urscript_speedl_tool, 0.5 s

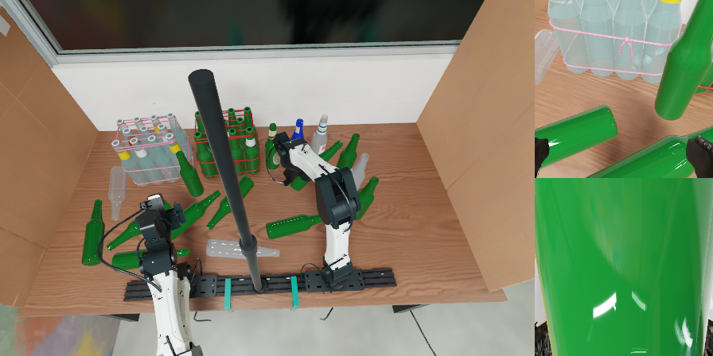R 172 852 604, 57 74 35, -42 -10 90, 66. L -359 796 400, -31 43 85, 94 1 34, 90. Camera 1008, -1 84 55, 100 1 0

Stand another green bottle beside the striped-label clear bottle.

speedl(in_tool([-0.072, 0.027, 0.045, 0.06, -0.66, -0.07]), a=5) # right
rq_move(187) # right
speedl(in_tool([0.000, 0.000, 0.000, 0.00, 0.00, 0.00]), a=5) # left
rq_move(3) # left
